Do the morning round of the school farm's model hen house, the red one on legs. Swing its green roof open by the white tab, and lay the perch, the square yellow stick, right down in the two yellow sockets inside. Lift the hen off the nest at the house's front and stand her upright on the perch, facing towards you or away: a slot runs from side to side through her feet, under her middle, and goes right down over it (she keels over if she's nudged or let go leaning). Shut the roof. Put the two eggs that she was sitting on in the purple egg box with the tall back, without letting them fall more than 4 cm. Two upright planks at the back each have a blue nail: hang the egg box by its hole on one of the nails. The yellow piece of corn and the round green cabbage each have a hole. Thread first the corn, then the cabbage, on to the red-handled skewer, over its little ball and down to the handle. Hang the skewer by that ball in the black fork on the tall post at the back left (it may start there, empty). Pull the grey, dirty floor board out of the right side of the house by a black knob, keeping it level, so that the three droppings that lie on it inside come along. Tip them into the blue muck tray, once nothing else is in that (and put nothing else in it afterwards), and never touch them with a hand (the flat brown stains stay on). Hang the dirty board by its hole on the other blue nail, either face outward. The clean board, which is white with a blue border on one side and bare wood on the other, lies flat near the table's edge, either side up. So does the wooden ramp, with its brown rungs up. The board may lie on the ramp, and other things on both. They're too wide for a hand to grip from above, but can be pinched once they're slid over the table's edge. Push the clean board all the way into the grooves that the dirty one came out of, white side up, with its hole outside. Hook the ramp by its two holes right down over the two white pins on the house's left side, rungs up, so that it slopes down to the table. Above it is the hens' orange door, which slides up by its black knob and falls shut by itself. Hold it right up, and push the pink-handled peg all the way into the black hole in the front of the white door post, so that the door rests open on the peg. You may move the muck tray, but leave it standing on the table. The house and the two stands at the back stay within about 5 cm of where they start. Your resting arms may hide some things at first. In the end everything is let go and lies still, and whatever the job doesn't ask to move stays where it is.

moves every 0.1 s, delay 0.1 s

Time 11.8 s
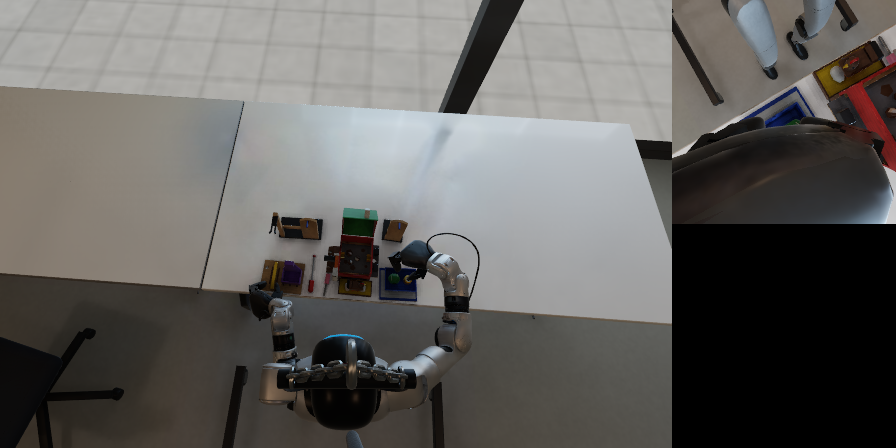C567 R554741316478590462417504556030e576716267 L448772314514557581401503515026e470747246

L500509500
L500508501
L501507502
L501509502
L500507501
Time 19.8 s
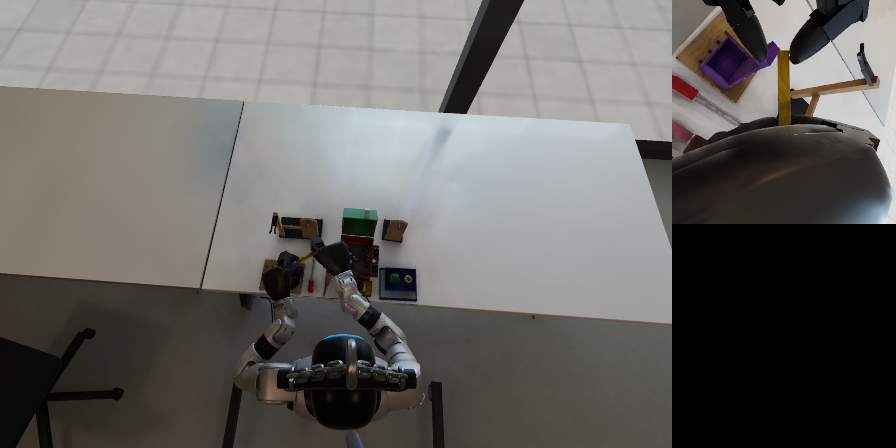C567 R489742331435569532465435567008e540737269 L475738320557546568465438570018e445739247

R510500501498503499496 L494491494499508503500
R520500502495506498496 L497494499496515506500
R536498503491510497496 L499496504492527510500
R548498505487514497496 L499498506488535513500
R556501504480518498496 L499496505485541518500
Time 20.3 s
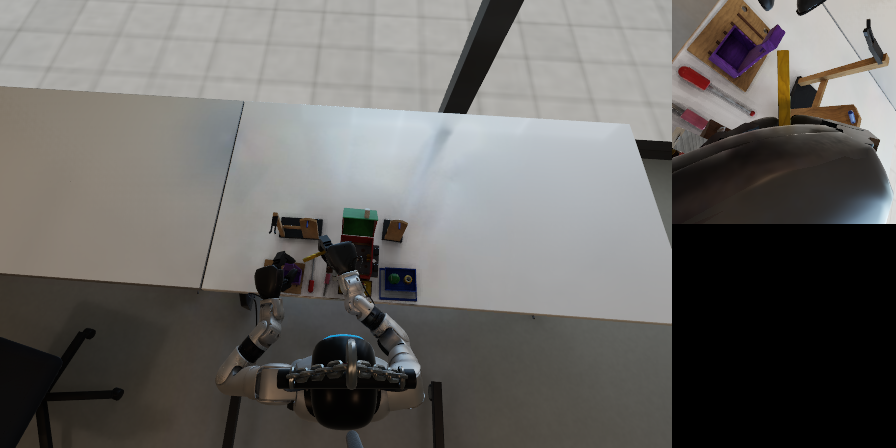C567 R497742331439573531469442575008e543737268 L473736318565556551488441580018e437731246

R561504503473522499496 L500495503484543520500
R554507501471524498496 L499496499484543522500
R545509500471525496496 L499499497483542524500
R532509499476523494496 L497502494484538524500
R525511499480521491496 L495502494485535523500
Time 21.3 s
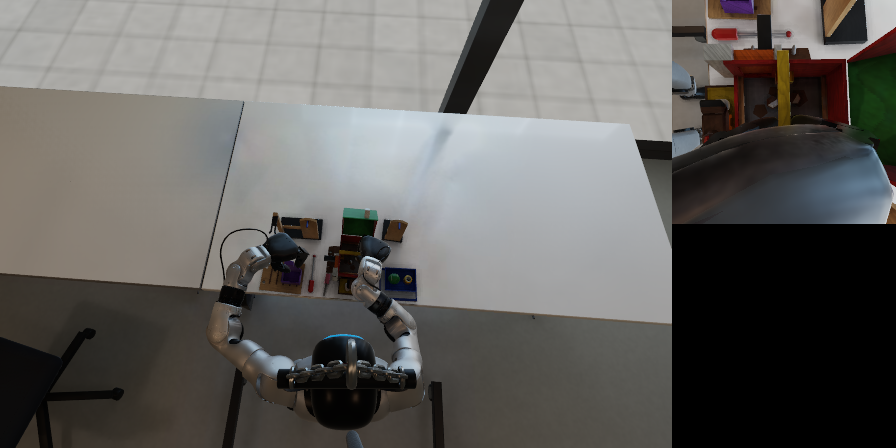C567 R523747329459590510512494599008e546730276 L473736315521591465589497546018e435712270

R504499501 L498496501
R503499501 L499495502
R503499501 L501494503
R503499502 L501494503
R502500501 L501493503
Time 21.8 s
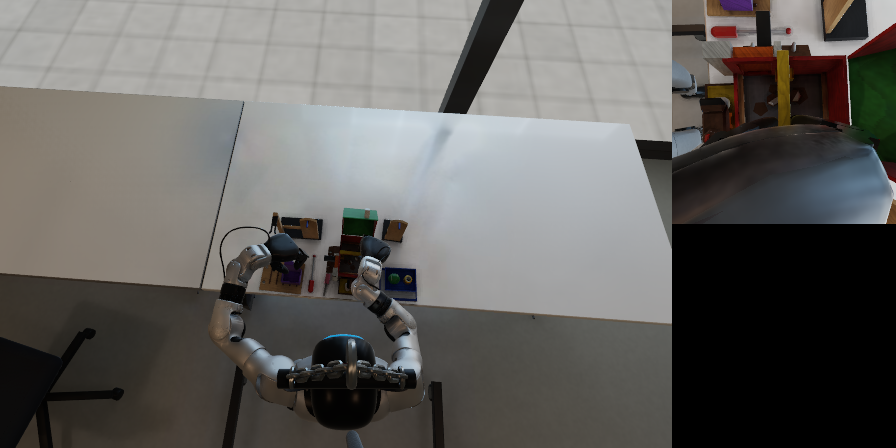C567 R524747329460591510513495599008e546729277 L472737314517591462590501543018e436711271

L501494502
L501496501
L500497501
hold
hold
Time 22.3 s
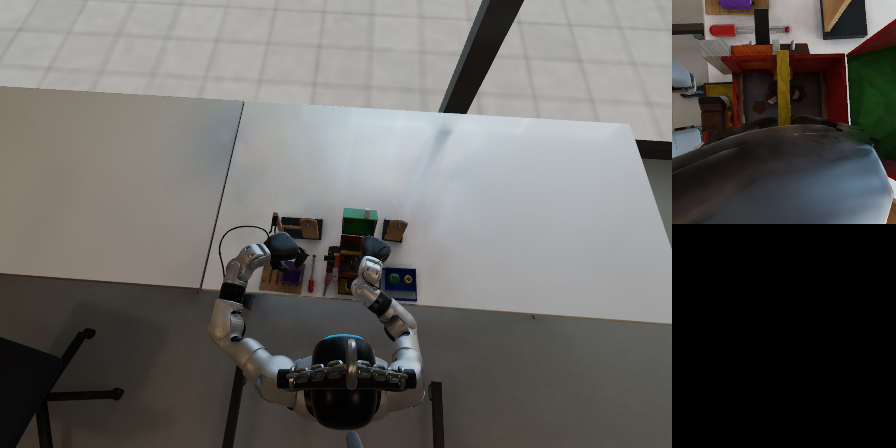C567 R524747329460591511513494599008e546729277 L472736315518591463590499543018e436711271

hold
hold
R501506501
R501513502500500499496
R500519501
R499519500
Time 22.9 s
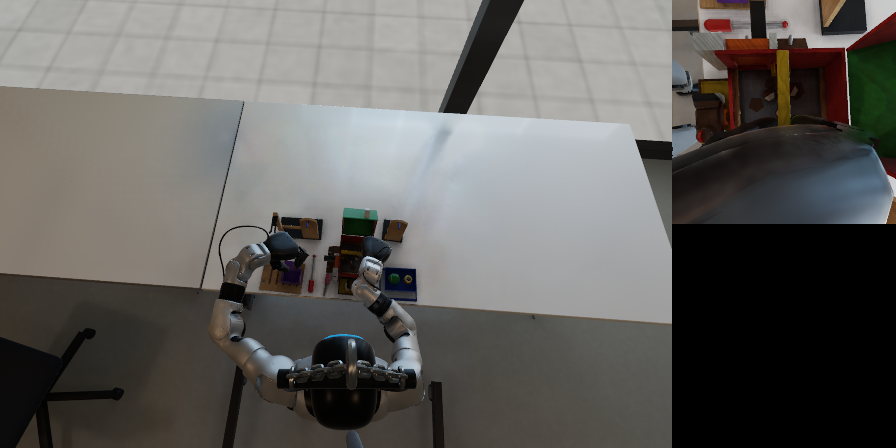C567 R525749330462592512514493599008e546730276 L472735315518591463590499543018e436711271

R499514499
R498511499
R498510499
R498510499
R498510499
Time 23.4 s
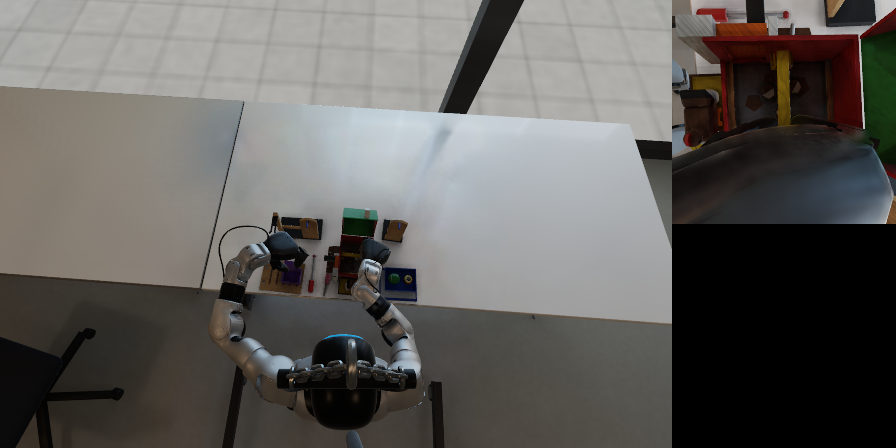C567 R525755330462592512514493599008e545733273 L472735315518591463590499543018e436711271

R497507499
R497508499
R497509499
R498508499
R498505498
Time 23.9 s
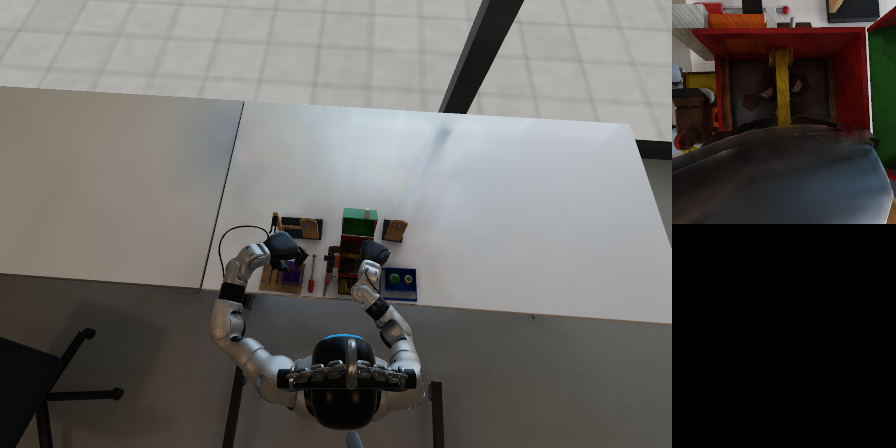C567 R525757331462592512514493599008e544734272 L472735315518591463590499543018e436711271

R498504498
R498504498
R498504498
R498504498
R498503498
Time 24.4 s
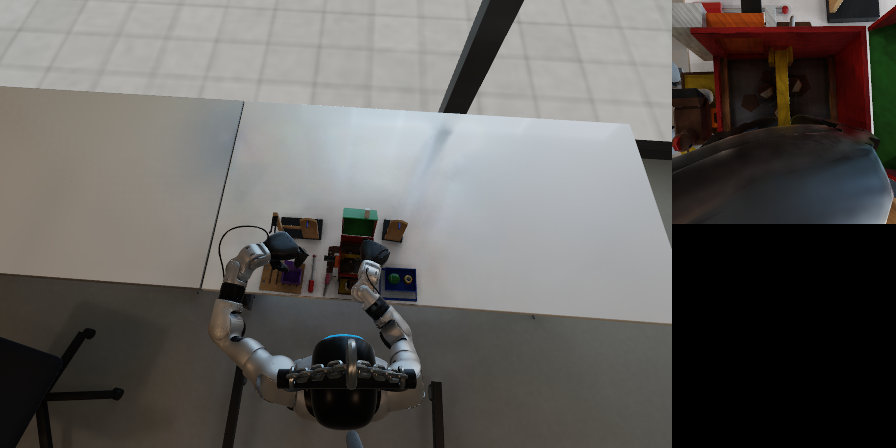C567 R525758331462592512514493599008e544734272 L472735315518591463590499543018e436711271

R498504498
R498503497
R498503497498499501516
R498503497498499501516
R498503498498499501511
R498503498498499501507
R498503498498499500506
R498503498499499500505
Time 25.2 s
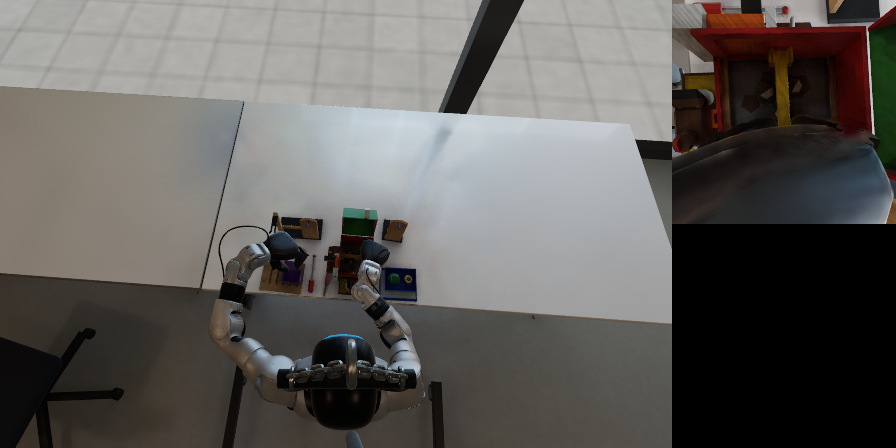C567 R525758331461591512514493599012e544734272 L472735315518591463590499543018e436711271

R498503498499499500505
R498503498499499500505
R498503498499500500505
R498503498499499500505
R498503498498499500505
R498503497498499500505 L510504499506503501508
R498503498498499500505 L520508498512507502508
R498492499499499500505 L537513493523516504507
R498481500499499501505 L549515489531522504506
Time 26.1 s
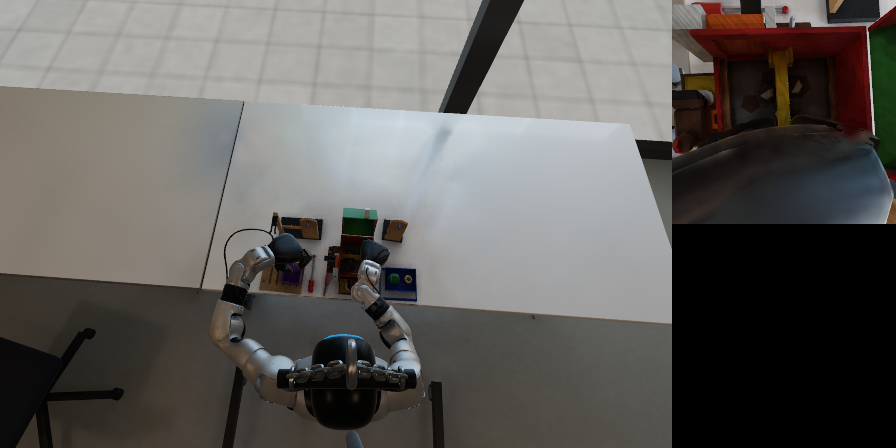C567 R525758331462592511514493599012e544734273 L477737314516594471593496538020e436713271

R497471499500498502505 L556513483537531503505
R496466497500496504500 L557509481539537502505
R503468487500493510500 L552507481536543503505
R510470480500490515500 L548509481532546504505
R527476474500491519500 L542514484525548506500
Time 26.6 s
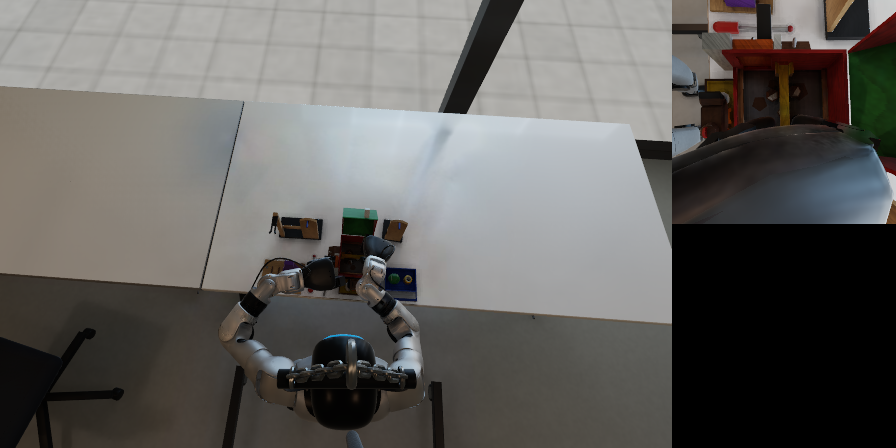C567 R526747329456589508509495599013e550730274 L499742306514598516598489482021e441720271

R540481472501493521500 L538518488521550508500
R552485471501497521500 L530522495514547511500
R557485473503499521500 L523526499510544514500
R560485474503501520500 L516526504506536514500
R562486473503503520500 L511525506504530514500
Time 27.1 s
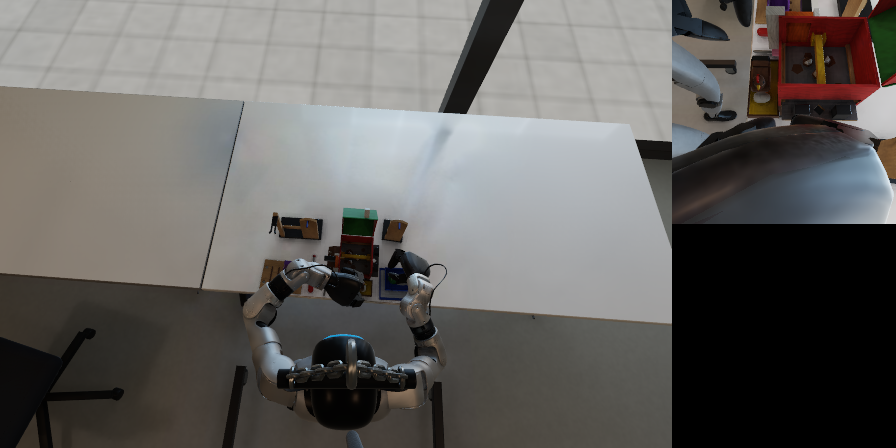C567 R548744315432573505507500600013e567734257 L514747303525592531560510421021e455716283

R558484473502503518500 L506521505503521511500
R555485472500503517500 L503517504502516508500e519482510
R545485475500502515500 L501512501501508504500
R537487476499502513500 L501508500500504502500
R526489482499501510500 L501505497
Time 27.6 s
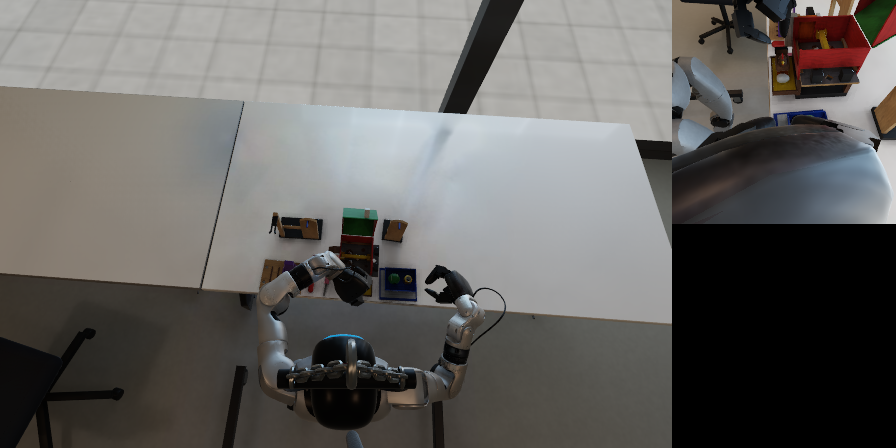C567 R571740303417555510513502599013e573733242 L516752306522593529535521409021e465708289

R519492486499501507500 L500503498
R510495491500500504500 L501502499e501492502
R505497494 L501502499e502492502
R502498497
R501499498 L499503499
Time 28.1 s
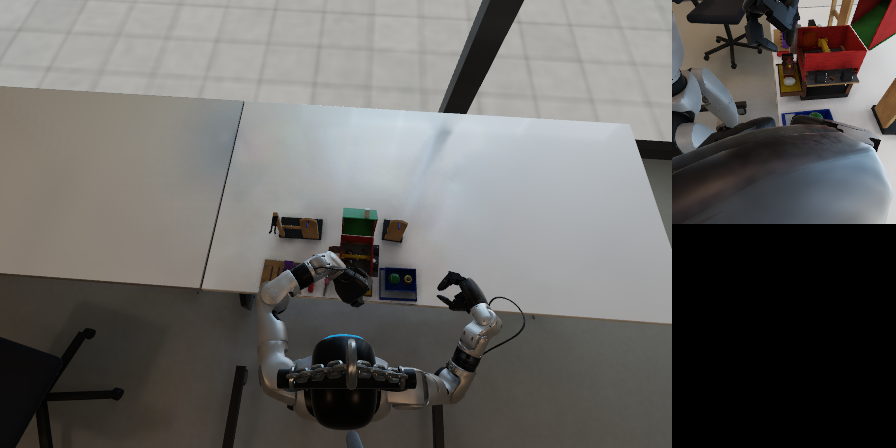C567 R577737299413549511514503599013e575731240 L516753305522593528533520408021e465707289

R501499498 L500500501
R501499498 L500500501
hold
hold
hold
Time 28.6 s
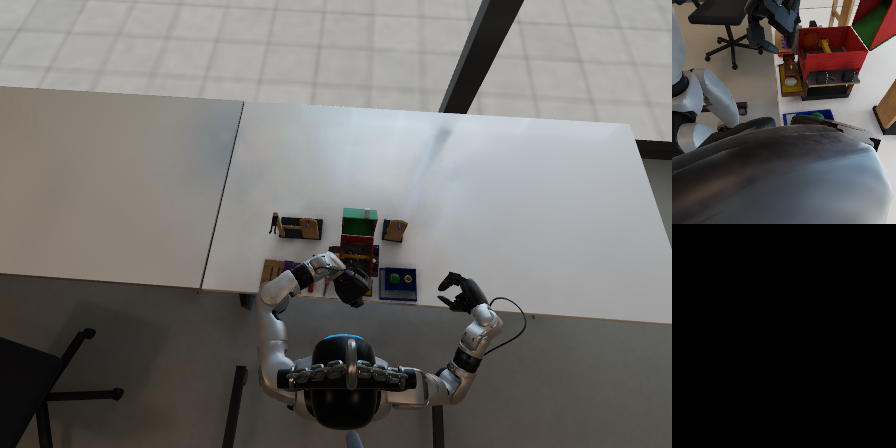C567 R577737298413548511514503599013e575731239 L516753305522594528533519408021e465707289

hold
hold
hold
L504505502500499500500
L508509504500498500500
L509510505
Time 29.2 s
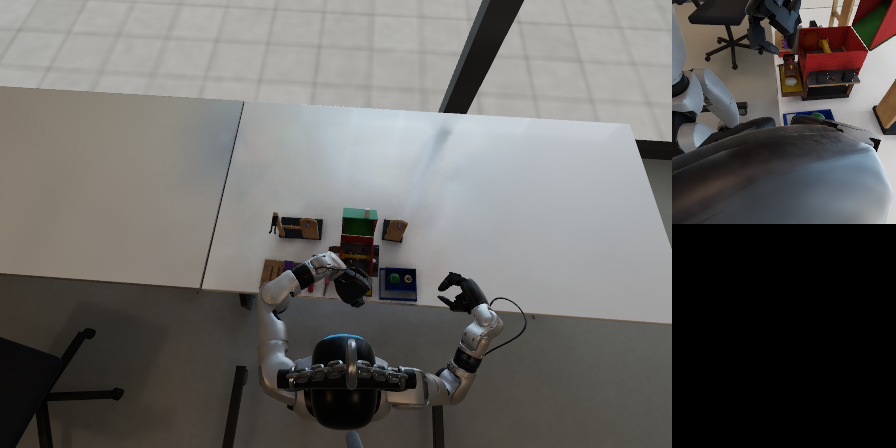C567 R578737298413548510514503599013e575731239 L517754305522593528534519408021e466707289

L505511505500497501500
L504511504e508497502
L504510502e508495502
L504509502
L503509501
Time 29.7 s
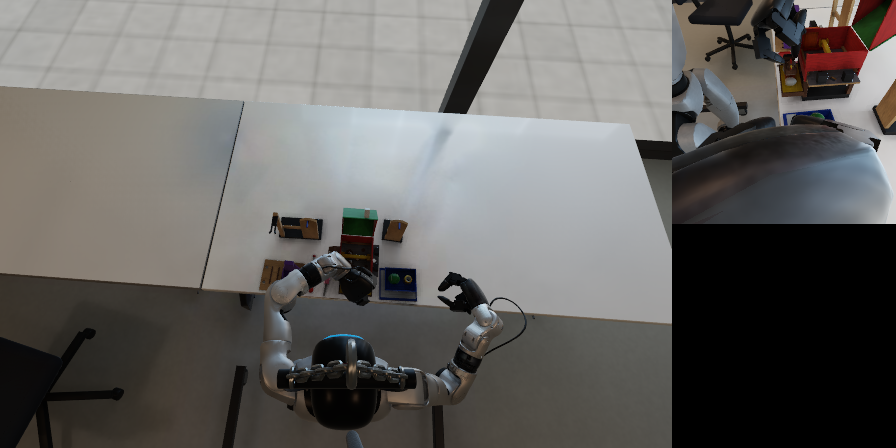C567 R578737298413548510514503599013e575731239 L520757307521593529536520409021e470707290

L502508502
L502508501
L500506500500500500477
L499504499500500501477e502496501
L499503499500500501487e501495501
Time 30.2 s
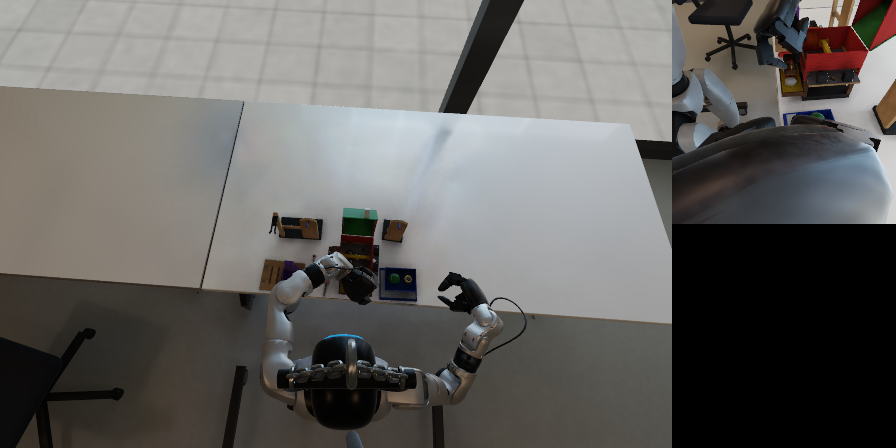C567 R578737298413548510514503599013e575731239 L522760308521593529537520409015e473708290

L499503499499500501490
L499503498499500500490
L499503498499500500490
L500503498
L499502498
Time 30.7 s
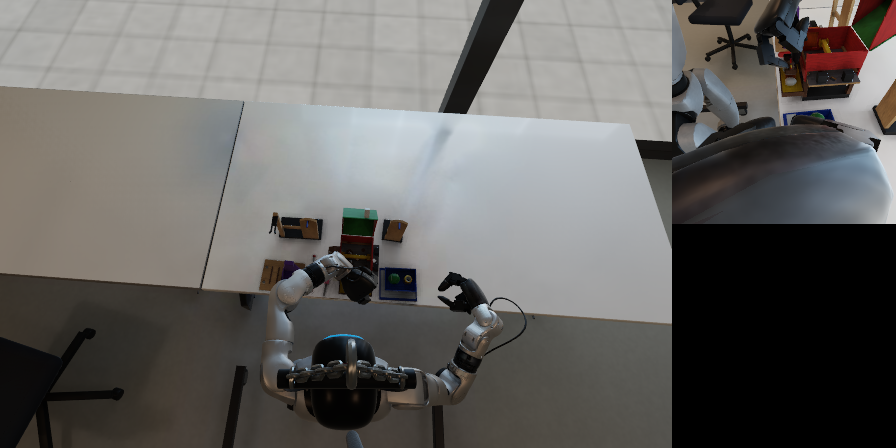C567 R578737298413548510514503599013e575731239 L522760308521593529537520409014e473706290

L499502499
L499502498
L499502499
L499502499
L499502499
L499502498
L500492498
L500482498
L501471495498489500490
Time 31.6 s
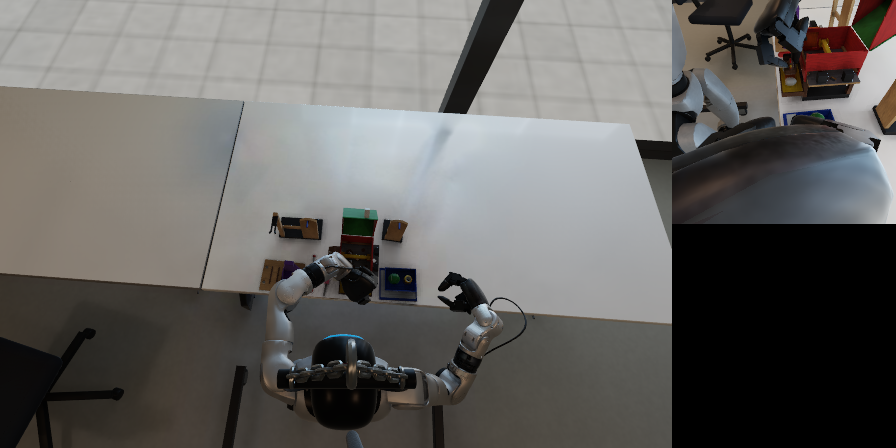C567 R578737298413548510514503599013e575731239 L521759308520594529537520409014e472706290

L505463494499477498490
L505456495497463496490
L505451498497454494490
L499452517496447492490
L495454534496444491490
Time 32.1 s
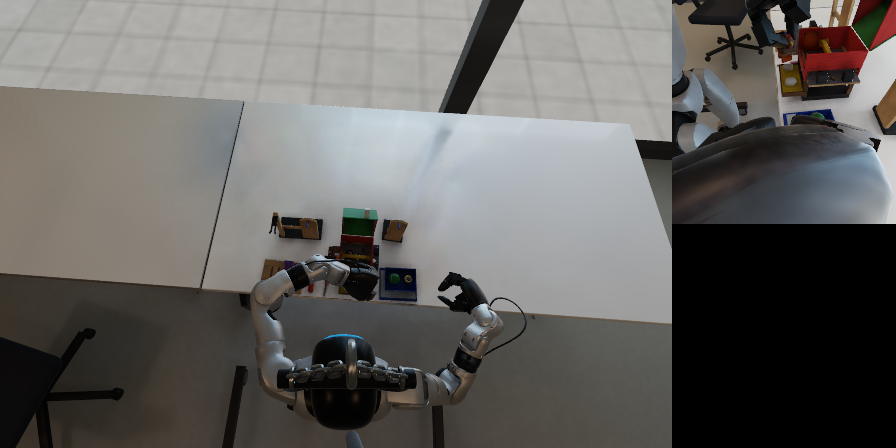C567 R578737298413548510514503599013e575731239 L520746308504594534576519438014e462704289

L490467549498444494490
L485478555499445497490
L485491550501452501490
L484498543502458503490
L488498531503470504490
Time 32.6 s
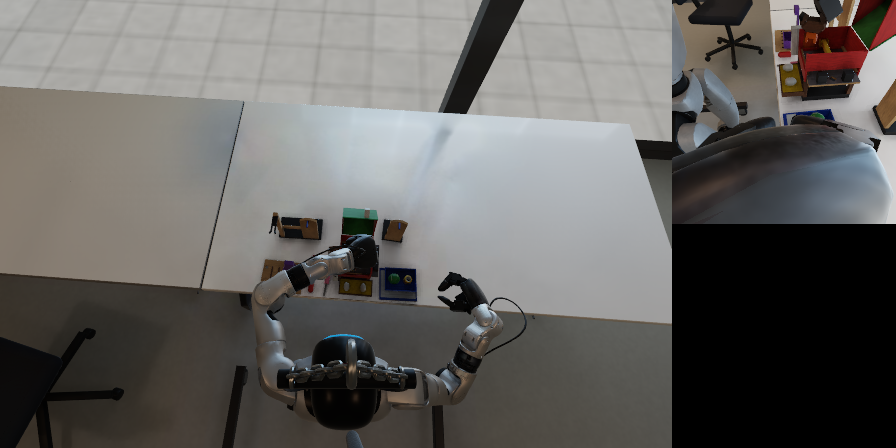C567 R578737298413548510514503599013e575731239 L518739326481595525598517509014e463705289

L490498524504478504490
L493495515504488502490
L496492510504494501490
L499491506503498500490
L500491505503499500490
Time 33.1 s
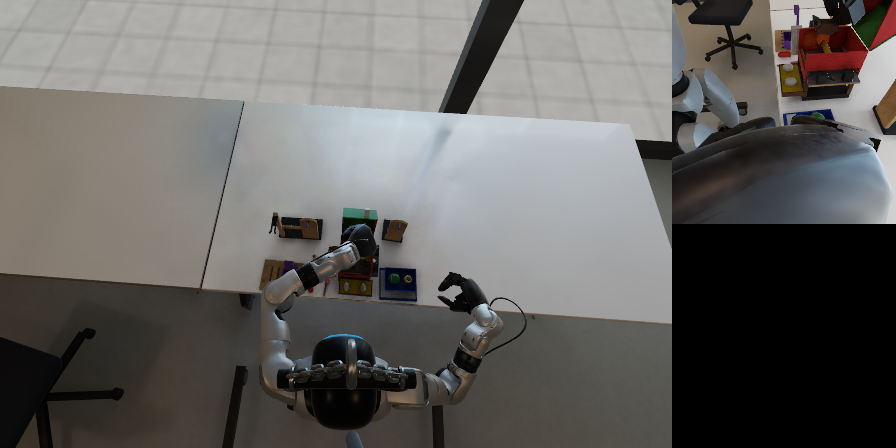C567 R578737298413548510514503599013e575731239 L516741332471594519592522532014e468706290

L501491504503500499490
L502491504503500499490
L501493504503500499490
L501494503
L501497502
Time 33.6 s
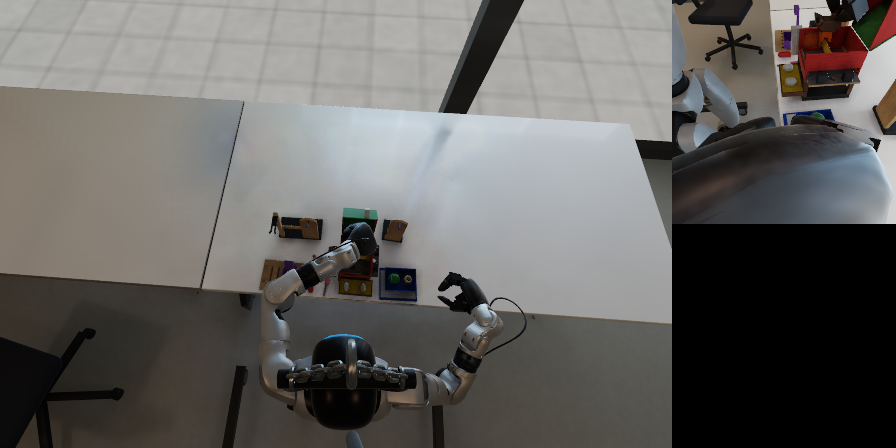C567 R578737298413548510514503599013e575731239 L516739333470593521592522533014e468705290

L500498501
hold
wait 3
L499504500502497499490
L499509500504495499490
L499512500503496499490
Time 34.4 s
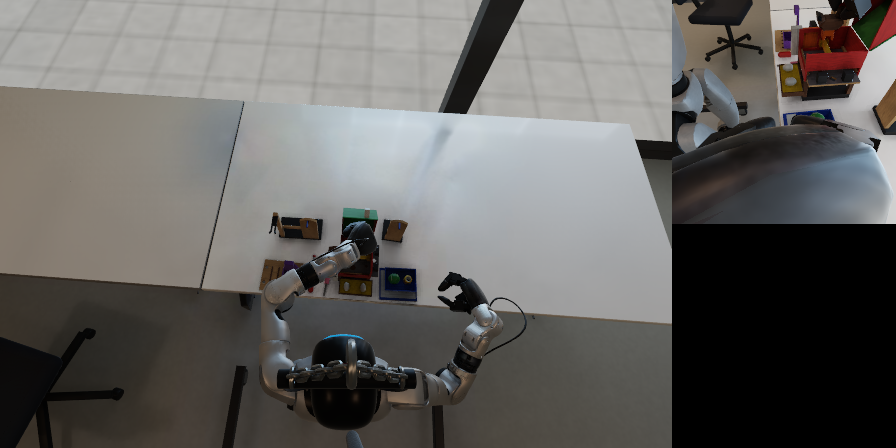C567 R578737298413548510514503599013e575731239 L516739334471593522592520534014e468705290

L499513500
L500510499
L500509499
L500510499
L500510500
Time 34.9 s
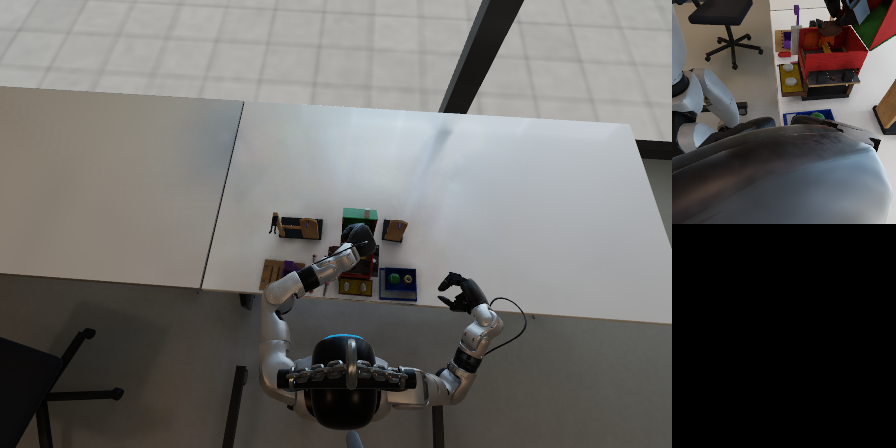C567 R578737298413548510514503599013e575731239 L516742334472593525591517538014e468708289

L500510501
L499511501
L499512499
L499510498
L499509498
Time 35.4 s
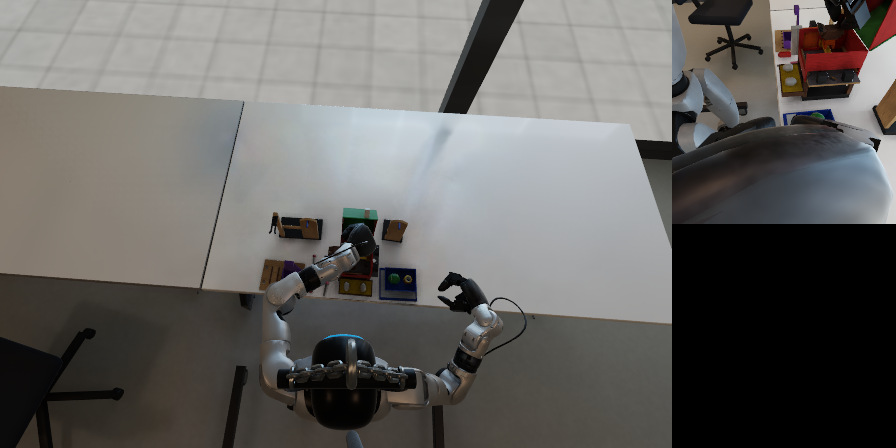C567 R578737298413548510514503599013e575731239 L516744335473593525591516538014e469709289

L499509497
L500509497
L500509496
L499509496
L499508496
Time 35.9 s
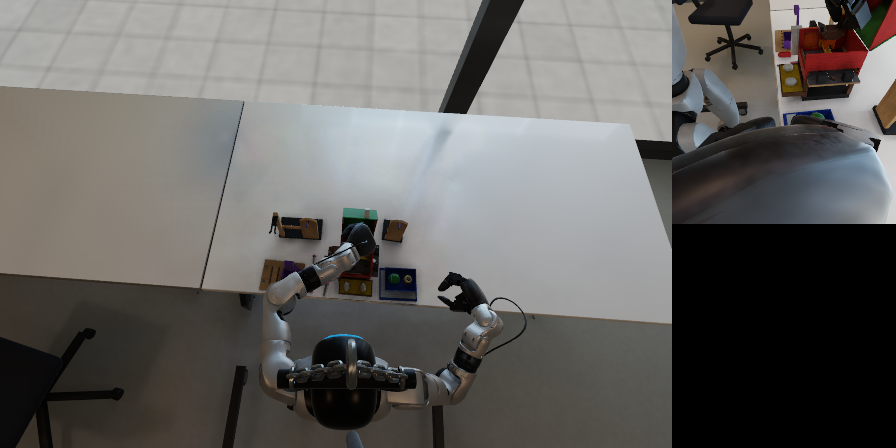C567 R578737298413548510514503599013e575731239 L516744336473593526591516539014e469709289

L499508496
L499508496
L499507496
L499507496
L499503495499499502490
L499500494500499502490
L499496494501499502490
L500491497503498501490
L500496498
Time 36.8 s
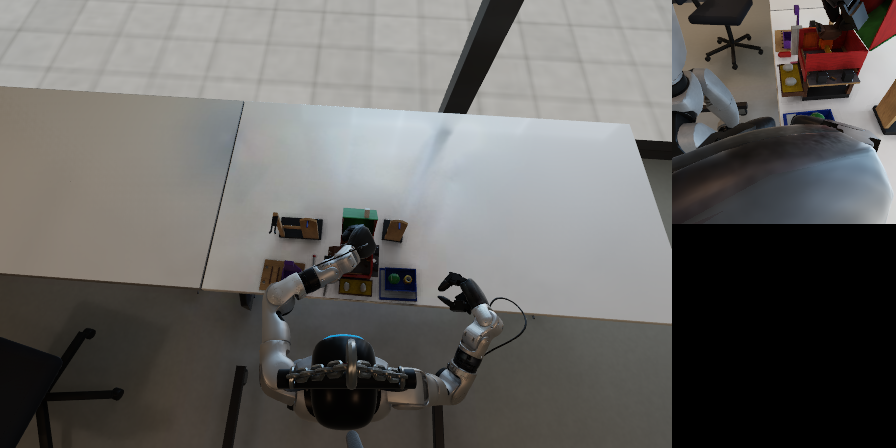C567 R578737298413548510514503599013e575731239 L516744334471592526590517540014e468709289

L500500499
L500503500
L500504501
L501504502
L501505502
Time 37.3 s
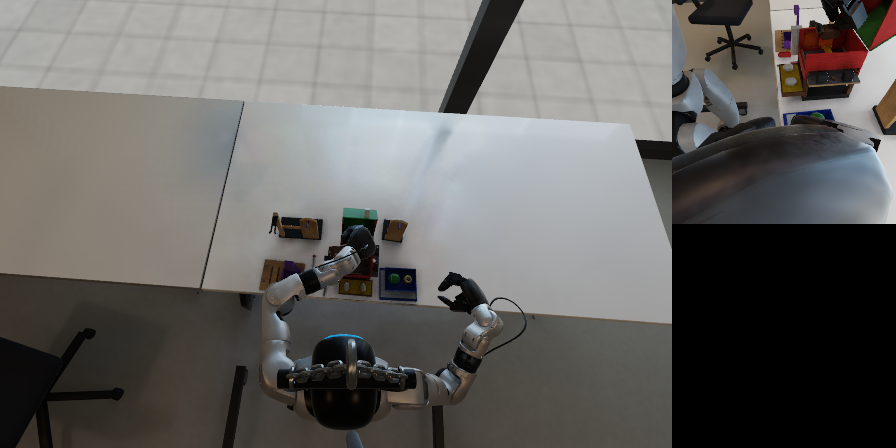C567 R578737298413548510514503599013e575731239 L516744335470591528589517542014e468710289

L500507501
L500506500
L501504500
hold
hold
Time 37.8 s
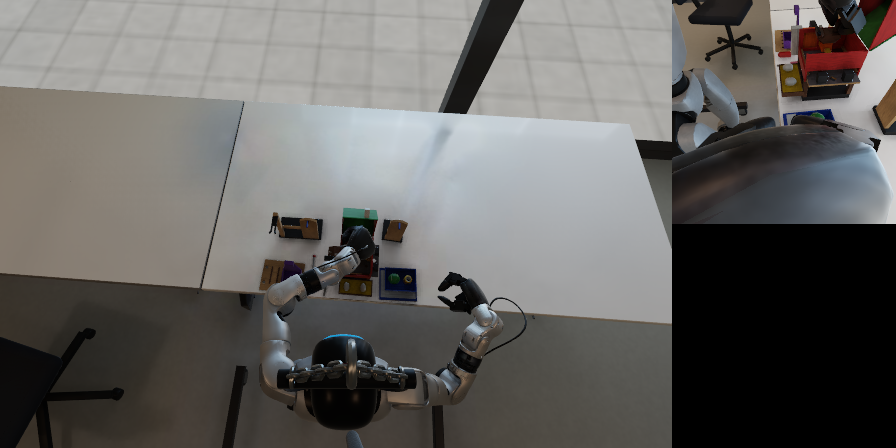C567 R578737298413548510514503599013e575731239 L516746335470591527589517542014e469711289

hold
hold
L501501499499501500519
L501501499499501500519
L501501499499500500514
L499499501500499499509
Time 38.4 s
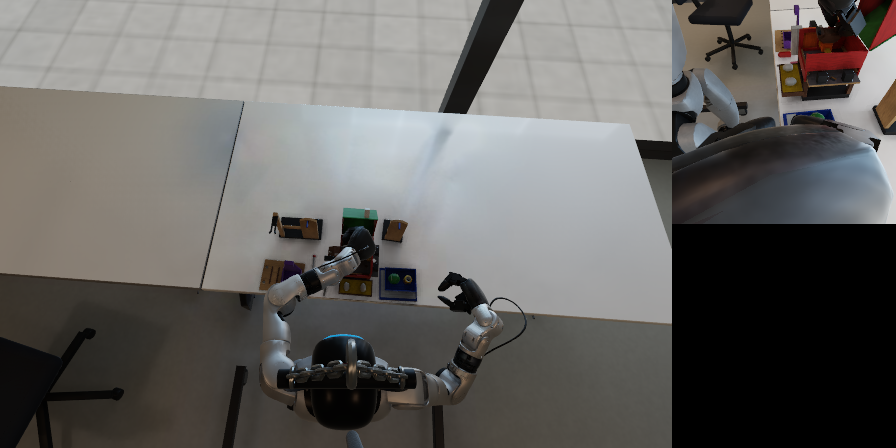C567 R578737298413548510514503599013e575731239 L516747335470591527590517541018e469711289

L499499501500499500507
L499498501500500500506
L499498501500499500506
L499498501500500500505
L504491494501500500505
L510484487501500500505
L513479481501503498507
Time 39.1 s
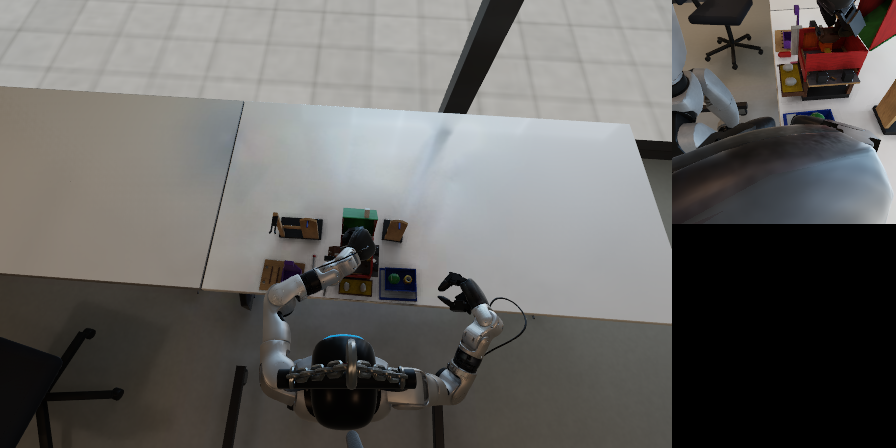C567 R578737298413548510514503599013e575731239 L516746333469592526589518541022e468711289

L513478480502506497507
L510488470503516495507
L507496462504524493506
L504512451506530492505
L506524443508533492505
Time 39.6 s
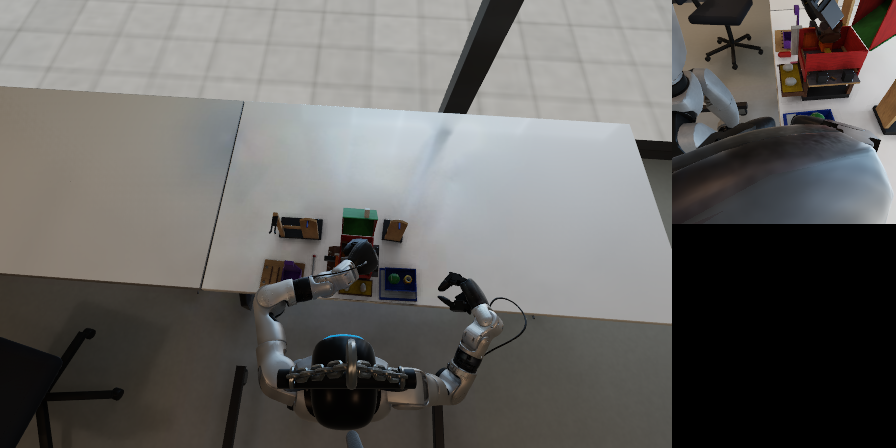C567 R578737298413548510514503599013e575731239 L518742321480593532596512525024e461712287

L501535450510528493505
L496539460512522494505
L492537478511514495505
L490532489511508496505
L491524497508504497500
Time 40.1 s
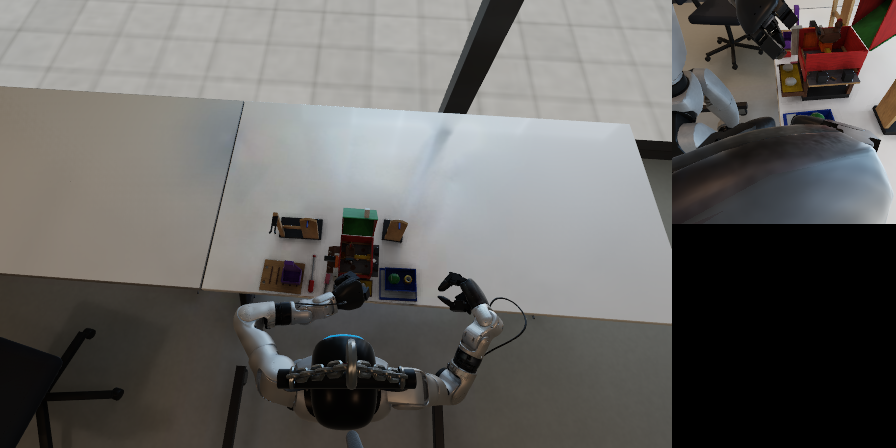C567 R578737298413548510514503599013e575731239 L514759305500589546600502495025e448721278

L492519498506502498500
L496510498503502499500
L499505497
L501502497
L501502497
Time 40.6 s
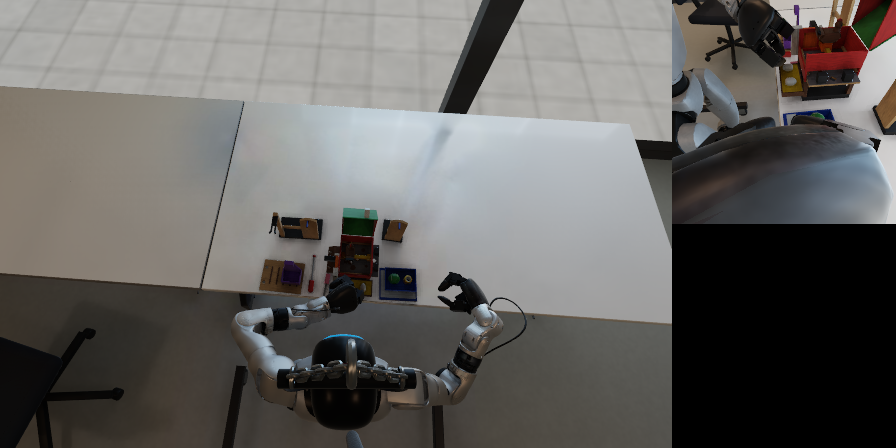C567 R578737298413548510514503599013e575731239 L511764305503585552600501493025e447724274

L501502496
L502501496
L501501497
L501500497
L501500498
